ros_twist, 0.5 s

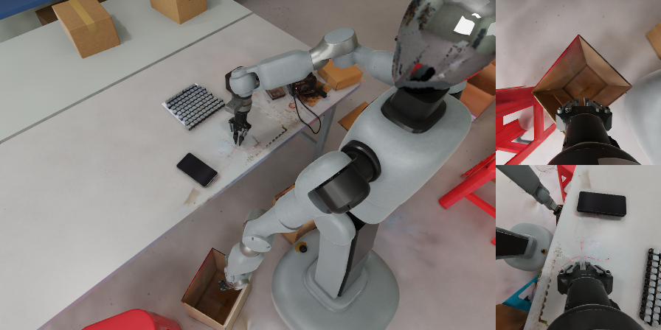R 523 61 12, -6 18 -98, 96 28 -1, 17. L 221 419 -463, 18 14 -97, -40 -90 -20, 16. Camera -152 625 1105, 42 -39 -82, -68 -74 0

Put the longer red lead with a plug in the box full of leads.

right_twist: {linear: {x: 0.001, y: 0.000, z: -0.002}, angular: {x: 0.00, y: -0.01, z: 0.00}}
right_gripper: {position: 0.000}
left_twist: {linear: {x: 0.000, y: 0.000, z: 0.000}, angular: {x: 0.00, y: 0.00, z: 0.00}}
left_gripper: {position: 0.017}
